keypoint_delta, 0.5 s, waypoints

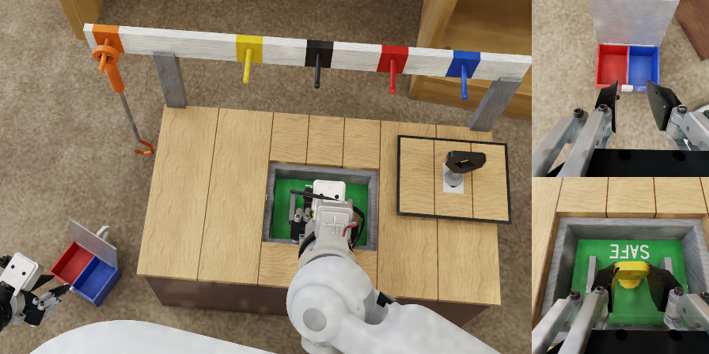R 84 960 365, 6 74 67, 100 0 -9, 32. L -337 1081 274, 28 85 45, 85 0 -53, 32. Camera 1184, 0 92 39, 100 0 0

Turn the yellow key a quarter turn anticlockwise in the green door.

R533500504466500481401500503 L516547529498500502506500498
